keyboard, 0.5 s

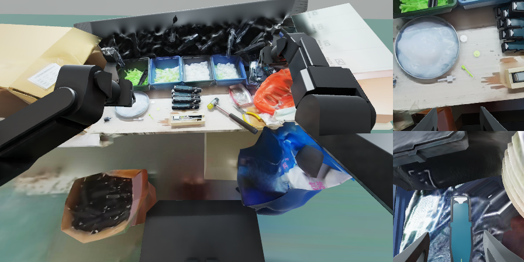R 306 431 596, -7 83 55, 99 1 12, 52. L -220 358 321, 2 87 49, 100 0 -5, 39. Base. Camera 528, 0 87 50, 100 0 0

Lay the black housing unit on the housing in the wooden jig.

R> d4 f7 s5 x1
